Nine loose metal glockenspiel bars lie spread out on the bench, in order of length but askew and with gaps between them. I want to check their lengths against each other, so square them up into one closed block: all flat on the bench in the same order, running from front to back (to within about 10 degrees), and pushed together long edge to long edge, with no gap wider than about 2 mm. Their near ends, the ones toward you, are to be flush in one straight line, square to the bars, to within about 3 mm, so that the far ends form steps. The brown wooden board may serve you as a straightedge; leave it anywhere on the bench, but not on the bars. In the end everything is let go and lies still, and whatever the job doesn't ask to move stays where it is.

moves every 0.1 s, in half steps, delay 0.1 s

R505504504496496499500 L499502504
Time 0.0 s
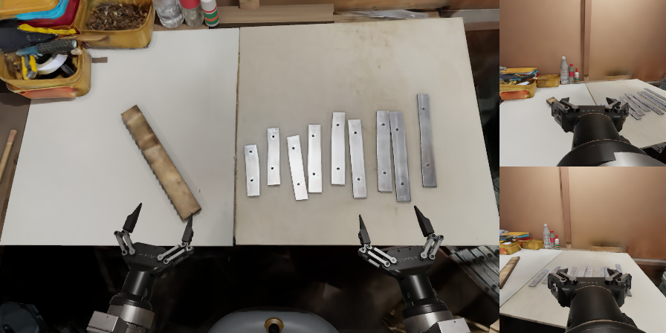C573 R555676284485526595599500515102e581651124 L451672286519525595598501480102e417648125

R509506510494492500500 L496506505498496499500
R522508521489484496500 L494510511496492501500
R530514528483478494500 L495514513496492501500e493512519
R541512534480476491494 L491516520496490501500e491516526
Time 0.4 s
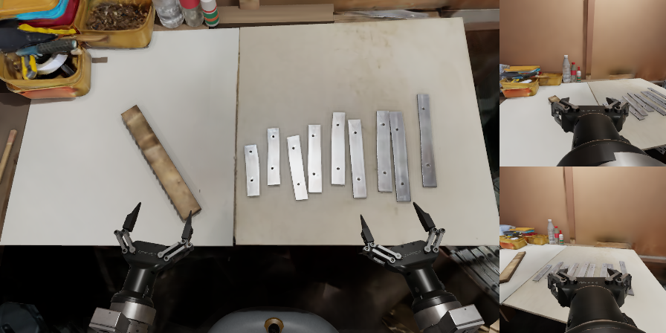C573 R557679286475535590596501527102e590651131 L449673288514527595599500485102e419651127

R542514536480474491494 L487524523493486502500
R543514539481472489494e616472591 L488526528491484501500
R546518538479472486500e620456598 L487528529491482501500e511532540
R544520537480472484500 L485528531492482499494e503530544
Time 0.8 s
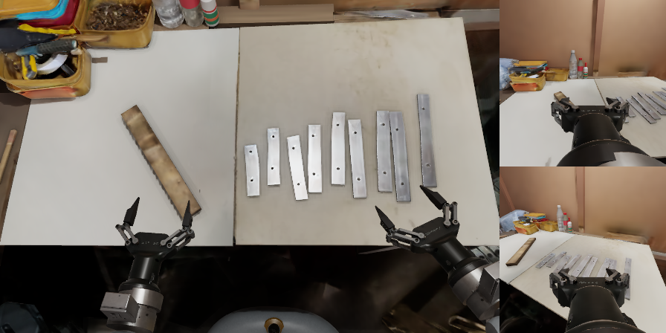C573 R563682292462548579590501543097e608649145 L446677292505532595600501495102e421655132

R540522536479472486500 L490530528490484498494
R542522536480472484495e587432606 L487530529490482498494
R544520537483472483495e578424607 L488528532492482499500e509528552
R547522536481472481494 L487530531492482499500e495524556
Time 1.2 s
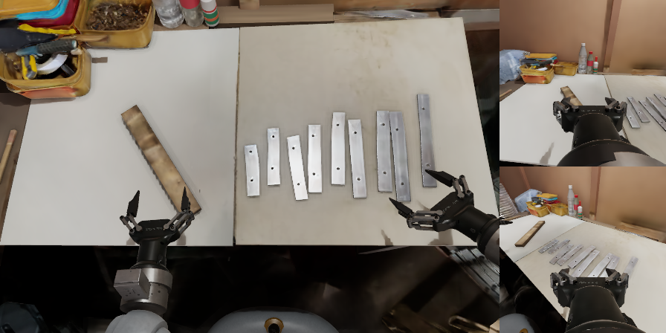C573 R570687299451564559577500564093e626637168 L442684299491538592599500510095e425662142

R544522537481474481500 L487532529489484500500
R545518540483474481495 L487532529490484498500
R543518539485474482500 L487530531490482498500e512522555
R543518541486474480500e499472597 L485532529490482498495e501518562
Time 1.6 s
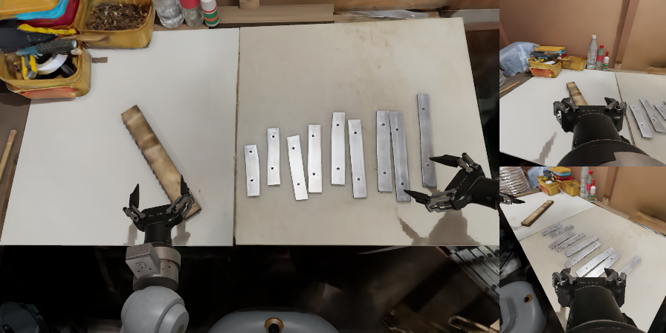C573 R577691304450576542564500577088e631630186 L439689304481544588598500521095e428667151

R539518540488474481500e490476598 L487528531492484499495
R539518540488472479495 L487532529491482497494
R537518539488472479495 L487532529491482497500e514514560
R534516540490474480495 L483532530491482497500e500510566
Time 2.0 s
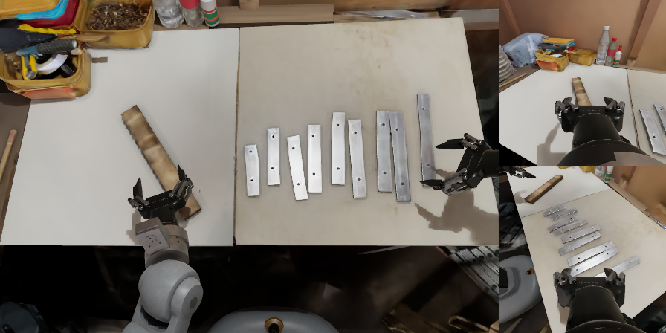C573 R586696311457587522544499590083e628625207 L436695310470551581594500535089e433671163

R537518539490474480500 L482530532492482499500
R536518536491474478500 L486534533492482497500
R535518538491474478500e466462583 L483540534491482495500e509504565
R536522536494474476495e464460576 L478540532492482497500e488500564
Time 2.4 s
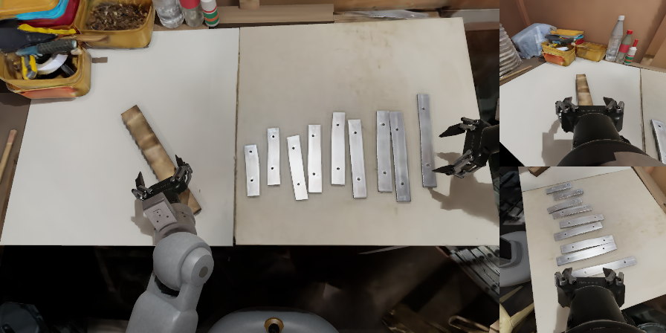C573 R593700318468594509525500597082e621621223 L433702317461556573588499547088e436672175

R543526535494474475495 L480536533496486501500
R526518518497484486500 L494528517498494499500
R517520512499490491500 L495520507498496499500e471494521
R524526511500490489500 L495514507e459492526
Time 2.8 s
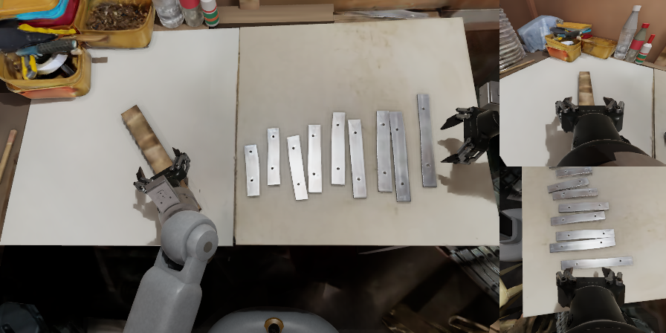C573 R599704322478597503512499599077e615617233 L430706321457558569585500553088e435672183

R517528512498490489500e480484527 L494510511499498502500
R513522511499492491500e485482524 L497510508
R518516509499494491500 L498510506500498500500e469492521
R509508503 L499504504e460490522
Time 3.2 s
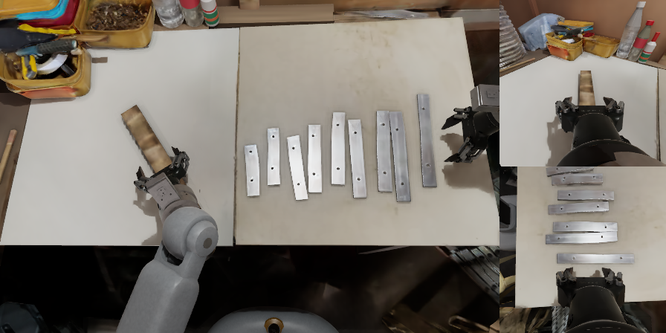C573 R602709324484599501506500600077e612615237 L429708322456558568584500554088e430671186

R505508504501498498500 L497502503
R507510505501496496500 L501504503
R507514505499496496500 L499506504
R504514506499496496500e491488514 L498504506500498500500e483494517
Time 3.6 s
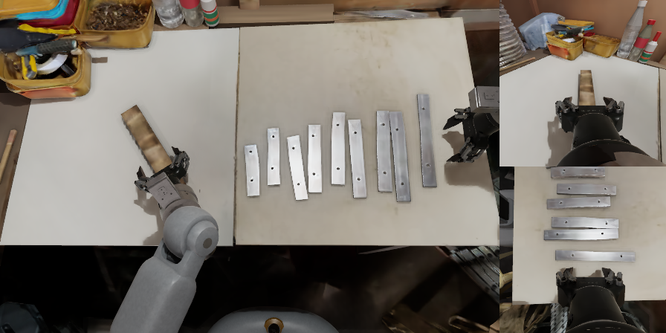C573 R604711325487599501503500600077e611615239 L429709323455558568584500554088e425670189

R506512506e491486512 L499504504e481492519
R510504502 L499500504
R504502501
hold
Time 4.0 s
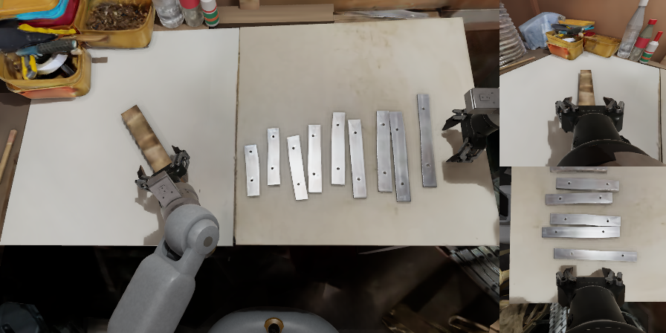C573 R605713325488599501502500600077e609614241 L429710323455558568583500555088e423669190

hold
hold
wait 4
R500506500500498500500 L500506500
R500512500 L500512500
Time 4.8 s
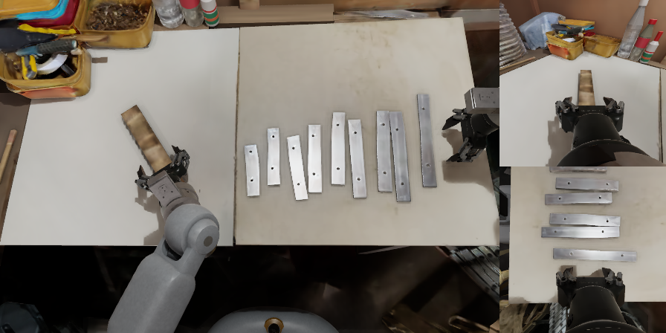C573 R605713326488599501502499600077e609614241 L429710323455558568583500555088e423669190

R500510500 L500510500
R501512498499498497500 L500510500499500502500
R503514499 L500512500
R501512498 L502510501e491496507
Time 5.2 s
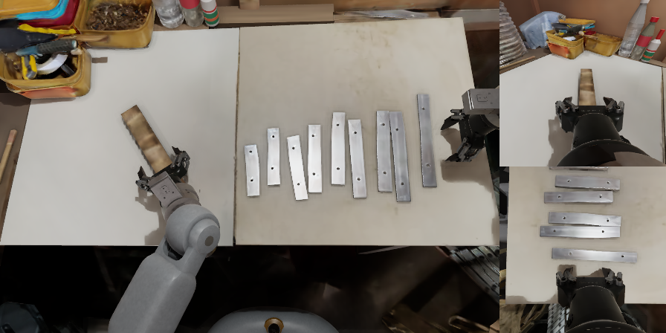C573 R604714326489599501501499600077e608614241 L428712323454558568583501556088e423669191

R503512497 L502510501e489496507
R503514497e499496502 L499512502
R501518496e499496504 L500516500
R505516498 L502516501
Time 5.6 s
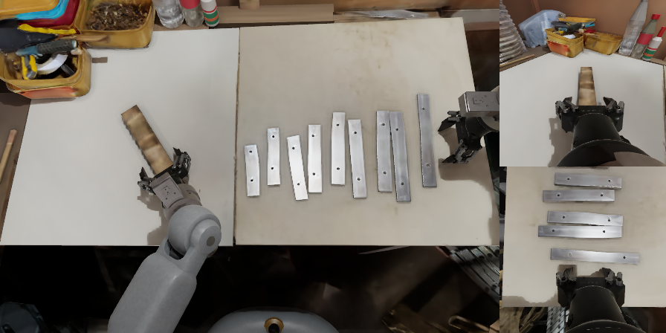C573 R604717326489599501501499600077e607615242 L429714323454558568583501556088e422668191

R503512497 L502508501
R500500500 L500500500
L500500500
hold
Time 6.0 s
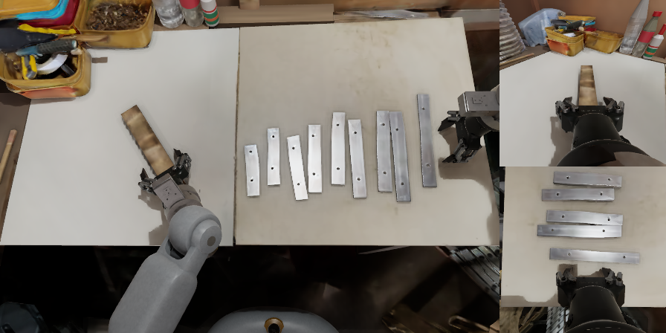C573 R604717326489599501501499600078e606614243 L428716323454558568583501556088e422668191

hold
R487500500 L500508500500500500474
R475498499 L500514500500500500474
R448500498 L501512498500500500460
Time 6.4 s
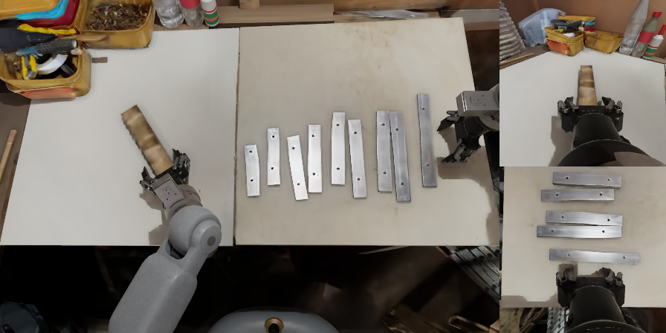C573 R602717327489599501501499600077e606614243 L428717323454557568583501556067e422668191

R432500499 L503506499500500500460
R452502498 L503504499500500500460
R451502499 L503504499498500499460e489496507
R441504498 L503504499498500499460e487494508
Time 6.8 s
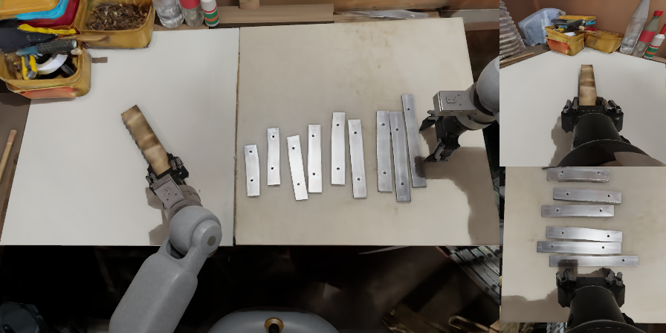C573 R593717327489599501501499600077e606615243 L428717323454557568583501556047e422668191

R437502498 L503504499500500500460
R433502497 L503504497
R432502499 L501504496
R432502499 L501504496
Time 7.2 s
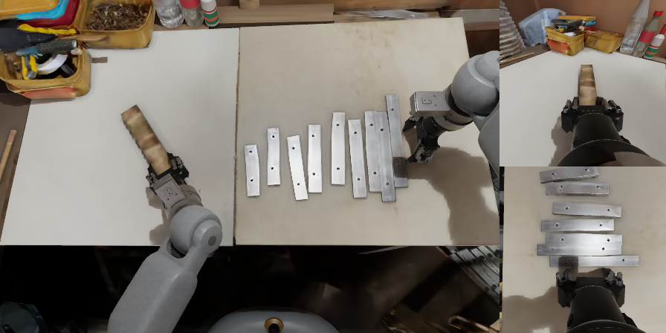C573 R581717327490599501502500600077e604615244 L428717324454557568583501556047e421668192

R430502500e485494512 L501504496
R429502498e483494513 L501504498
R439500499 L501504498
R440500502 L501498496
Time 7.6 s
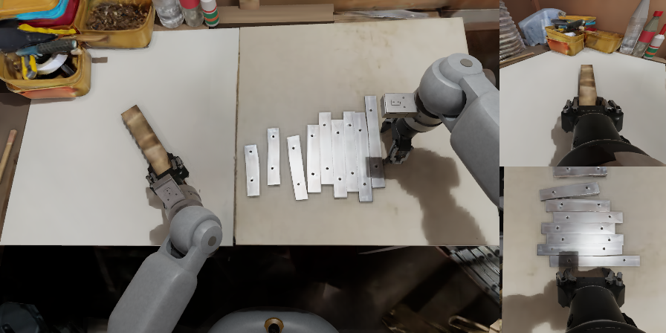C573 R566717326490599500501500600077e600615247 L428717324454557568583501556047e420668192

R446500502 L501492498
R447500500 L501490498e490496505
R467500499 L499490502
R475500499 L499480504
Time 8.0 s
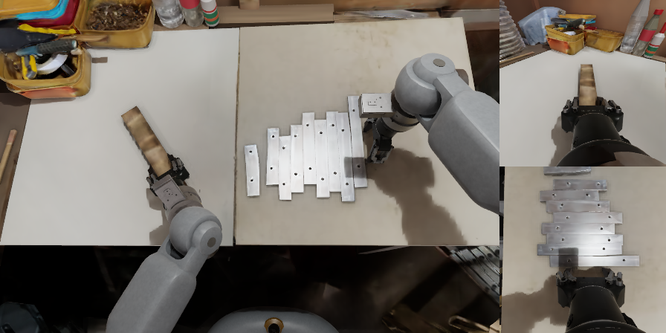C573 R558717327490599501501500600077e596616249 L429717322454558567583501556047e420668192

R475500499 L501474504
R471500498 L499470508
R475500499 L497472508
R483502500e498490506 L495474509
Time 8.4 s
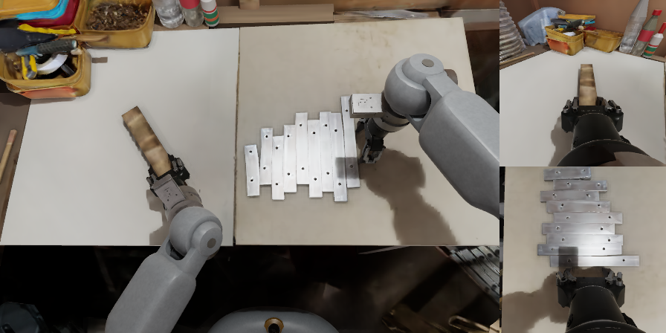C573 R554717327490599501501500600077e595616249 L429715322454559567583501556047e419667192

R484502498e498488506 L495472509
R487498500 L495472509
R483498500 L494470511
R480498501 L495472509
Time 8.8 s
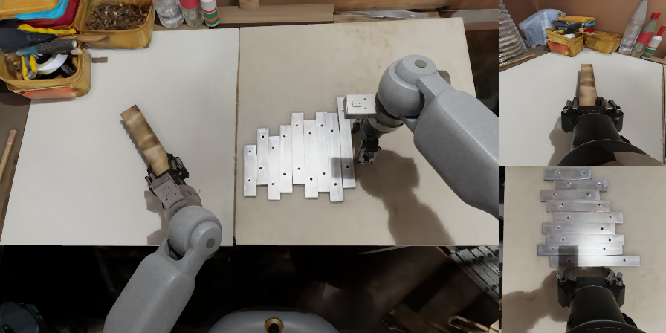C573 R552718326490599500501500600077e594615250 L429713322454559567583501555047e419667193

R485498501 L495476509
R494498500 L495482509
L495484509
L495484509
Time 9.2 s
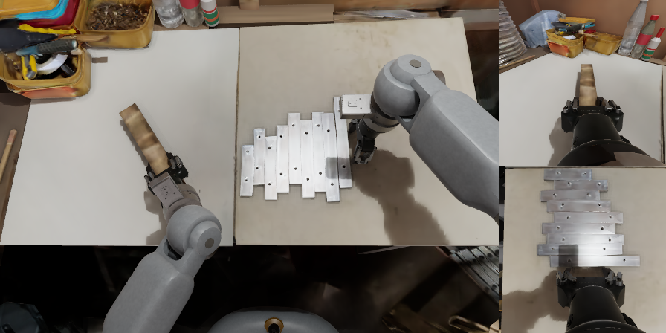C573 R550718326490599500500500600077e593615251 L429711322454558567583501556047e419667193

L495488507
L497494503
L497496501
hold
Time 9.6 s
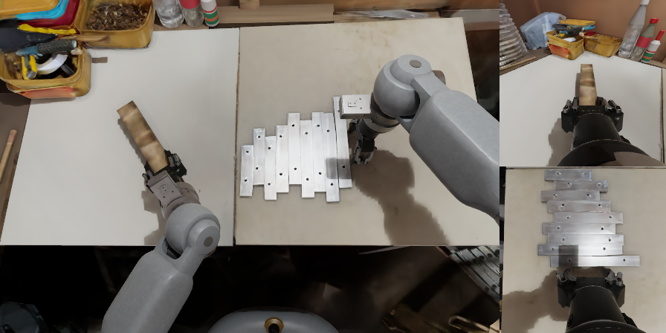C573 R550718326490599500500500600077e593615251 L429710323454558568583501556047e418667193

hold
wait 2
R504494501 L506500496500506500490
R508490501 L511500493500512500490
R513478498500502506500 L526504482498524499490
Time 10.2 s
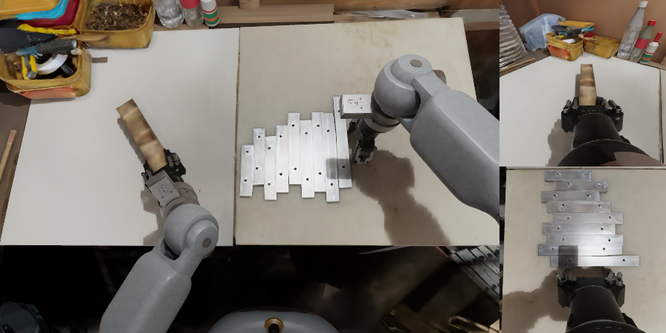C573 R550716327489599501500499600077e595614250 L429709323456557570585501553047e415666191

R515468493500504511500 L539504476498532499490
R516458491501508515500 L541500470497536501490
R507452488501508520500 L545500469498538499490
R506458483501510520500 L545500469500540500490
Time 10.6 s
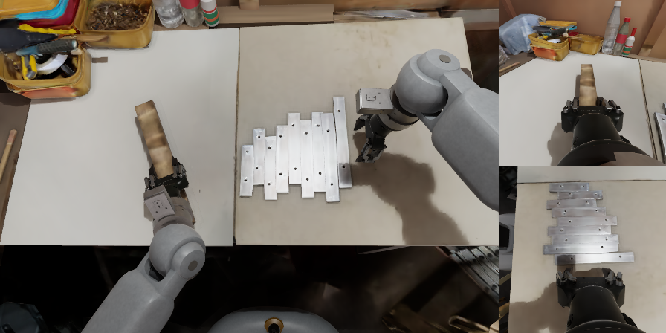C573 R552708325478598502505499600077e603613246 L436709319474557578595501531047e404661185

R507466479501514520500 L545500469500540500490
R506480472502516518500 L544500467498540499490
R506486470502516518500e550500454 L544500467498538499490
R501492467500516517500e549504454 L544502467498538499490
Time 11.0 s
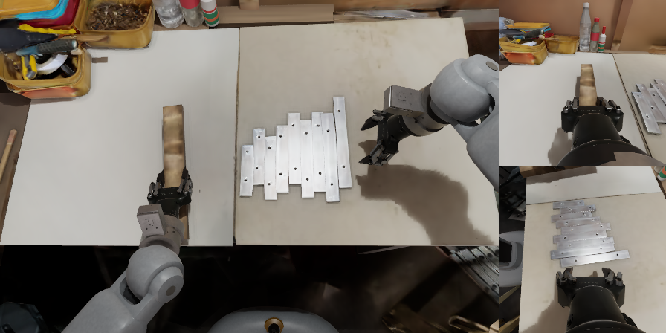C573 R551702321464593507516499599077e613613237 L444708314497557582600501503047e391653181

R508496467502518513500 L544504467498540499490
R505498463503518516500 L539502467500538500490
R503498463503516516500 L539502467500538500490
R505498463503518514504 L542504466498538499490
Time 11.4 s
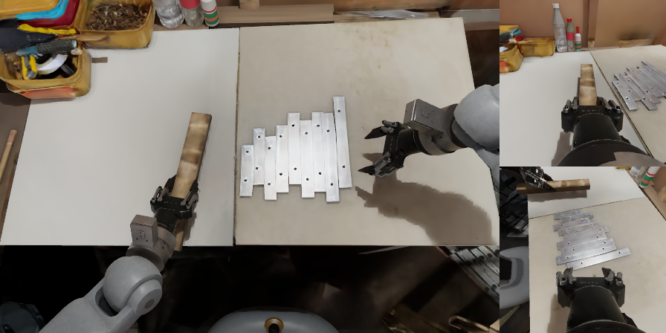C573 R552701316456589513528499596077e621615228 L452708309518557580598501478047e381644180

R502496465505518515500 L539502469497538501490
R503496463505518515505 L540500472500538500490
R505498463505518515500 L535500472500538500490
R503498463505516515500 L534506470497536501490
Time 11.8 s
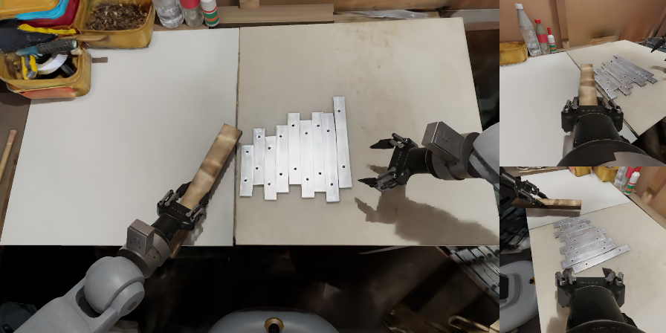C573 R552699310449583524541499591081e629617215 L461707302540557572587501451047e375635182

R505498463505516515500e530488441 L534502472499536502490
R502496465506518513500e530484441 L538502471500538500490
R505498462507518511500 L537504473498536499490
R500500460508518513500 L542506477498536499490
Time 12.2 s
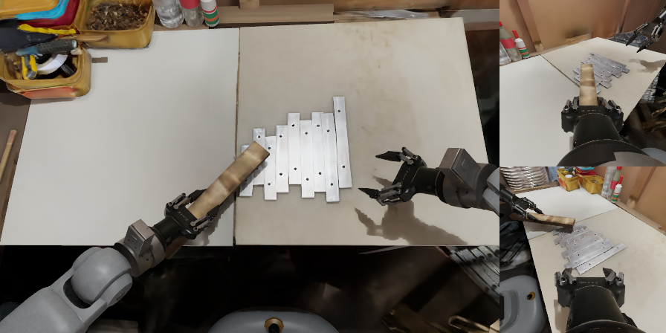C573 R552697304444574537554499584082e635615202 L471706296560557556568501427047e372631187

R502500460506518513500 L549506475500536500490
R497502456505518510506 L557506478500536500490
R493500459505520508506 L566506477498538499490
R494504470503510503500 L540504489498522499490e520524522
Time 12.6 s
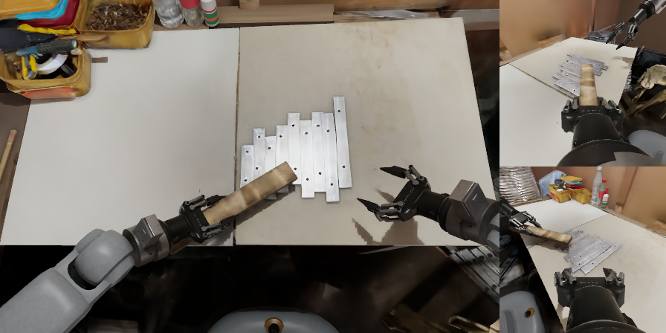C573 R552696298444568548565500576085e638612193 L482707291571557540548501412047e374632193

R491506471501510503500 L539506493498516499490e522526521
R492502474503516503500 L555508484497524501490
R487506466501512503500 L558504487498524499490
R486506467501512503500 L556506492500520500490
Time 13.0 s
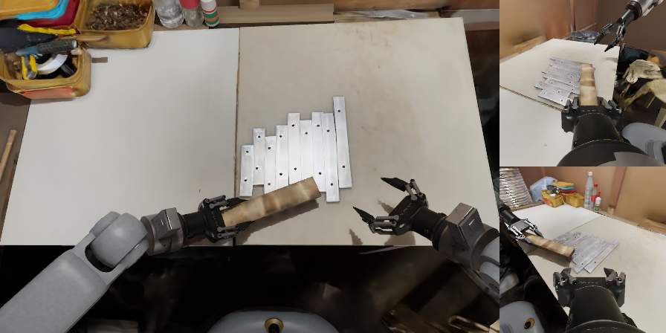C573 R551696294448565555572500569087e640610187 L492707288577558527533501405047e379637200

R486508469501514503500 L562510488500522500490
R483510464500514500500 L576506483498526499490
R479510465498516499505 L572508488498526499490
R477510464496516501505 L571510492498524499490
